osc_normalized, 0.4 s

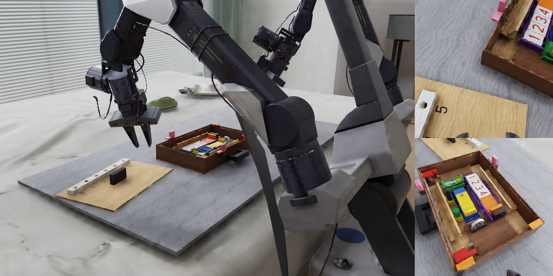R 296 -118 160, 31 45 -84, 84 -53 3, 31. L 415 245 104, 4 -38 -93, -91 -39 13, 29. Camera -256 941 436, 54 -78 -32, -82 -57 0

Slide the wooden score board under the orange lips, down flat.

[-0.027, -0.107, 0.082, -0.054, 0.079, 0.293, 0.34, 0.031, 0.264, 0.000, 0.013, -0.100, -0.198, 0.42]
